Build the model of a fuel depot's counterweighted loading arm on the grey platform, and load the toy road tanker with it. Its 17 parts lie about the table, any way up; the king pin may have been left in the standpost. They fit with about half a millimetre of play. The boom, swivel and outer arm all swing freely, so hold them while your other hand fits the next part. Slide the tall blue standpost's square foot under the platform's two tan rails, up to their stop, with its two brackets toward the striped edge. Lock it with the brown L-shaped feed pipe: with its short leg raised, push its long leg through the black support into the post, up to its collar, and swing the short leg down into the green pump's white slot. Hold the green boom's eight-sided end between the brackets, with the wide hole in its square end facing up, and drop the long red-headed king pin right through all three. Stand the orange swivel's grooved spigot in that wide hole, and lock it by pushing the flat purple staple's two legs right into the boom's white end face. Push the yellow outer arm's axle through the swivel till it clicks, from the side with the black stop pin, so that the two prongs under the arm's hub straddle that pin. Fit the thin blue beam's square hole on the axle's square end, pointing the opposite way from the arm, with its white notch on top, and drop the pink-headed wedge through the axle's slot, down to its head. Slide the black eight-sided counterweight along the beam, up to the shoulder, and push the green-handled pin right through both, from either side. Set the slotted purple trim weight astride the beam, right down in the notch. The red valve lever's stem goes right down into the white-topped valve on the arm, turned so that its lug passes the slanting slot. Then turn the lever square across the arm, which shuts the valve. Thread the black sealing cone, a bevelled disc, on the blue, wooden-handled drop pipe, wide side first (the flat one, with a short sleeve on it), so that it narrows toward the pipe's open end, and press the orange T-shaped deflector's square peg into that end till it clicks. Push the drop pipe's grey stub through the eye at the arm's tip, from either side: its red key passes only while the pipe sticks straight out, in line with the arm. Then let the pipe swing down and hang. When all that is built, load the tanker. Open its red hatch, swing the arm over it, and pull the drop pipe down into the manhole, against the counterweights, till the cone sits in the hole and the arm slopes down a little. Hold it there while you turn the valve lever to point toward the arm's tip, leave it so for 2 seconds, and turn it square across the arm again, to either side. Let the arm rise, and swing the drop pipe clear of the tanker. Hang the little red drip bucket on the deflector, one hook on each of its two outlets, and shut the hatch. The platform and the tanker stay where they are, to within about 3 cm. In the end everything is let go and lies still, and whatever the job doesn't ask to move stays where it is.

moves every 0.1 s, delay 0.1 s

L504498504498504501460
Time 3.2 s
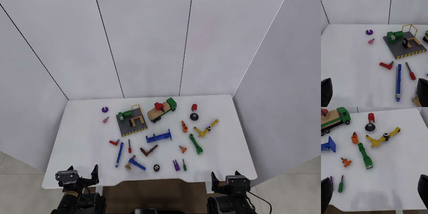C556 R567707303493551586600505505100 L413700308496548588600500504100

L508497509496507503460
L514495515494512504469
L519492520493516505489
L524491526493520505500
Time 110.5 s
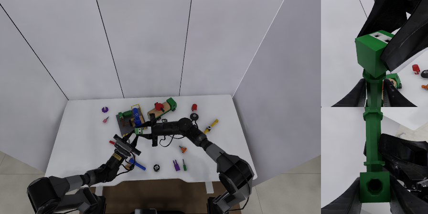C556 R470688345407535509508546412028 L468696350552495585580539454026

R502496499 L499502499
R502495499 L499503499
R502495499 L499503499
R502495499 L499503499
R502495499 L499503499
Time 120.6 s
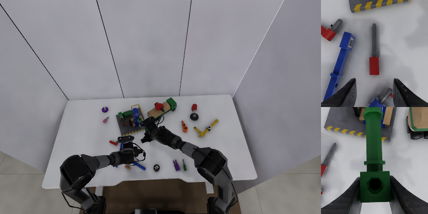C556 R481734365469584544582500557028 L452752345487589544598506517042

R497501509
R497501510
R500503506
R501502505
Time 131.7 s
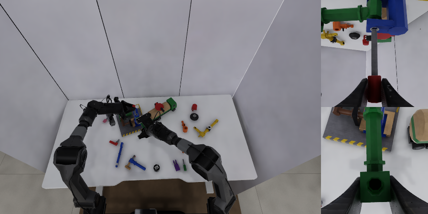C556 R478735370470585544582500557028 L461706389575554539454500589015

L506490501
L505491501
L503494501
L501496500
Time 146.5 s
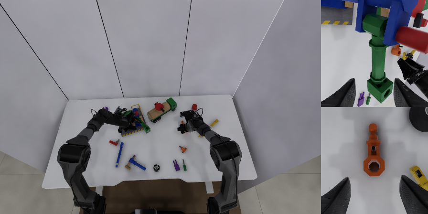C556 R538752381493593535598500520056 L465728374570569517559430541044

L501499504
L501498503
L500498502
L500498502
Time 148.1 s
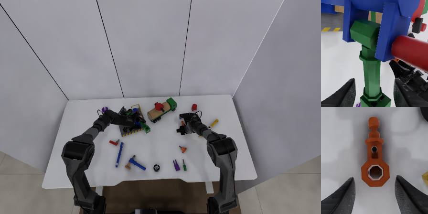C556 R537762382492594533598502519045 L471732378569569521558429540044

R499501510 L505506499
R499502511 L505507499
R499502510 L505506499
R499502509 L503504499
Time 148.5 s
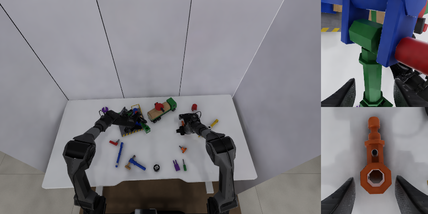C556 R537765383492594533598502519045 L472733378569569521558429540044

R499502509 L502503499
R499501509 L501502499
R500498508 L501501498
R500496508 L501501498
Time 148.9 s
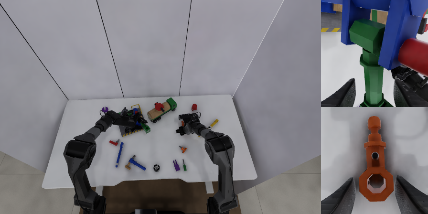C556 R537767384492594533598502519045 L472734378569569521558429540044

R500495507502500501481 L501501498499499500460
R500496507502500501481 L501501498499499500460
R500496507502500501490 L500501499499499500470
R500496506 L500500499499500500483
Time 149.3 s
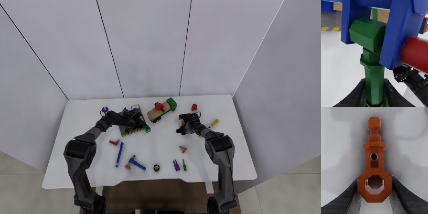C556 R537766385492594534598502519030 L473734378569569521558429540018

R499496504 L500499500500500500483
R499498502 L500499500500500500483
R500499501500500500470
hold
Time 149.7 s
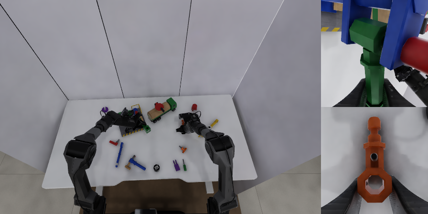C556 R537766386491593535598502519030 L473734378569569521558429540018

hold
hold
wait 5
R499488497498502501490
R497476495497503502490
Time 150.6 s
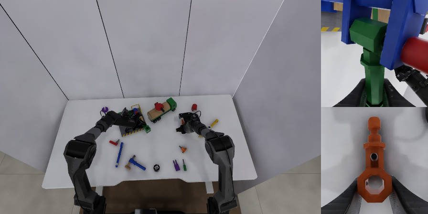C556 R537765386491593535598502519030 L473734378569569521558429540018

R493468490493507506490
R488463486491511509490
R485467482489514511490
R483472479487515512490
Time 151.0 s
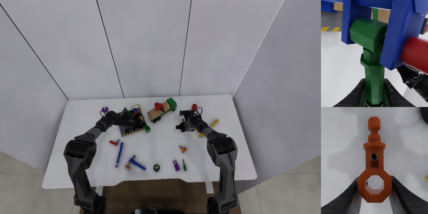C556 R535756382487595527599511508030 L473734378569569521558429541018

R482475479486516513490
R481476479486516513490
R481475480486516513490
R481475480486516512490
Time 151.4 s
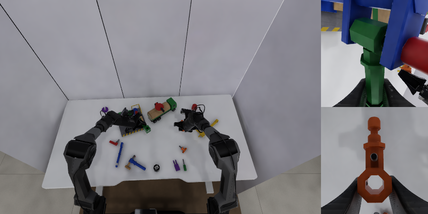C556 R529749376478596516596524488030 L473734378569569521558429541018

R480475481486516513490
R480475482486516513490
R479475483486516513490
R478474484486516513490
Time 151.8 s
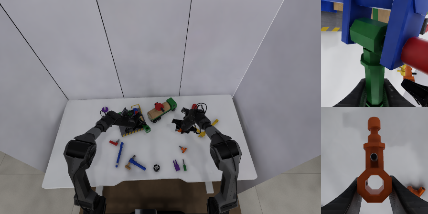C556 R523743372468594508589533469030 L473734378569569521558429541018

R477474484485516512490
R477474485485516513490
R476474486485515513490
R475474487485515513490
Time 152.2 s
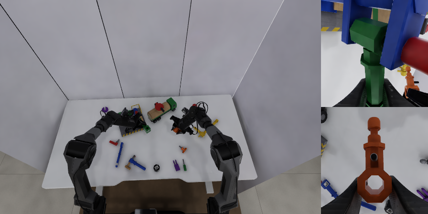C556 R516736369456590501577538448030 L473734378569569521558429541018

R474474489485515513490
R473473490485516512490
R472473491485516513490
R471473491485515513490
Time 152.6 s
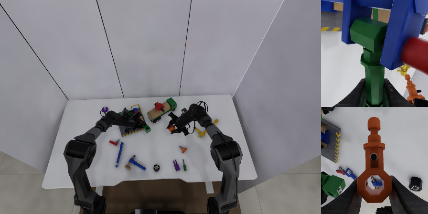C556 R509729367444583497560538430030 L473734378569569521558429541018

R471474493485515513490
R470474495486515513490
R469474496485515513490
R468474497485515513490
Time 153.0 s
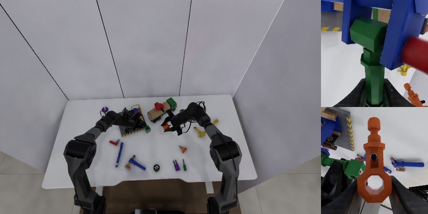C556 R499721366431573496539533414030 L473734378569569521558429541018

R468474498485516513490
R468475500485516513490
R467476502485516513490
R467475504485516513490
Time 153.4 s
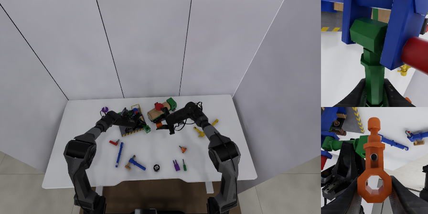C556 R490715366423563497523524405030 L473734378569569521558429541018

R467477504485516513490
R468480505485516512490
R475489504488512509490
R481495504491509507490
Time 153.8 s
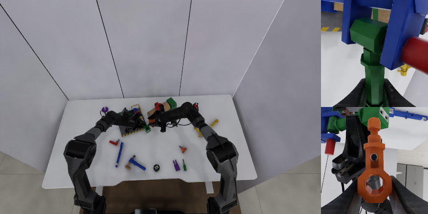C556 R479707368414551504501510401030 L473734378569569521558429541018

R486500503494506505490
R488502502494505504490
R489503502494505503490
R491503500495504503490
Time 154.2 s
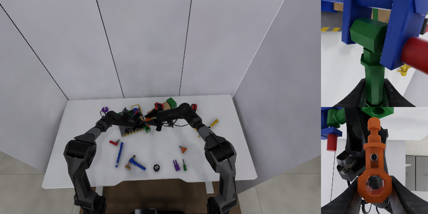C556 R476707370412548507496506400030 L473734378569569521558429541018

R493502499496502502490
R495502498497501501490
R497503497
R497503498
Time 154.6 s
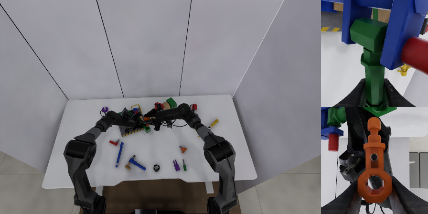C556 R475707371412547508493505400030 L473734378569569521558429541018

R497502498
R497502497
R498502498
R499501499
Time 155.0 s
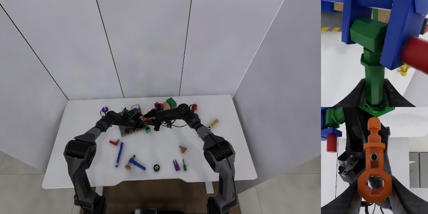C556 R475707370412547508493504400030 L473734378569569521558429541018

hold
hold
hold
hold
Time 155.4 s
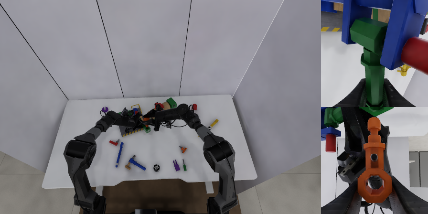C556 R474707370412546508493503400030 L473734378569569521558429541018

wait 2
R500504499
R500506499
R499507499
R499508499
R499506499
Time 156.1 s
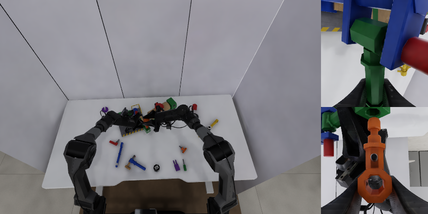C556 R474709370412547507493501400030 L473734378569569521558429541018

R500503499
hold
hold
hold
